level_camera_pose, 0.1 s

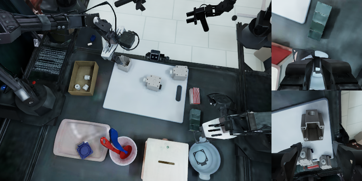R -51 677 414, 44 89 -11, 41 -9 91, 60. L 271 665 70, -14 99 0, 98 14 14, 6. Camera 769, 0 94 35, 100 0 0
R487669354544589489541491591060 L568666267486599500598514514006

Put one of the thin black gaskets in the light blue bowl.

R487670353544589489541492591061 L572674252495600498591505540000
